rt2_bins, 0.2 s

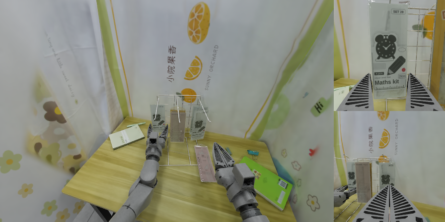R 449 -189 201, 99 11 0, 11 -99 0, 0. L 685 76 106, 100 -8 -1, -8 -100 1, 97. Base. Camera 50 28 673, 82 0 -58, 0 -100 0

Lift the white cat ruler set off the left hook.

0 128 128 128 128 128 128 255 123 128 127 128 127 128 58 128 128 128
